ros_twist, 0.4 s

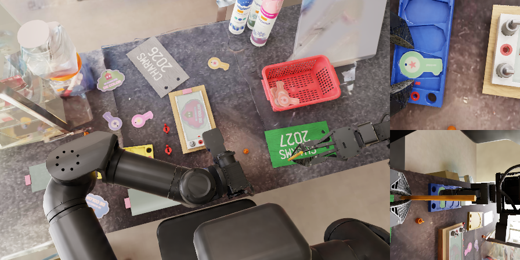R 229 -255 104, 1 87 -49, 100 -1 0, 6. L 216 -46 16, 0 -1 -100, 12 -99 1, 51. Camera 166 54 931, 25 -6 -97, -25 -97 0

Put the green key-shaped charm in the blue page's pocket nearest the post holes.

right_twist: {linear: {x: 0.000, y: 0.000, z: 0.000}, angular: {x: 0.00, y: 0.00, z: 0.00}}
right_gripper: {position: 0.000}
left_twist: {linear: {x: -0.001, y: 0.003, z: 0.030}, angular: {x: 0.01, y: 0.00, z: 0.00}}
left_gripper: {position: 0.051}
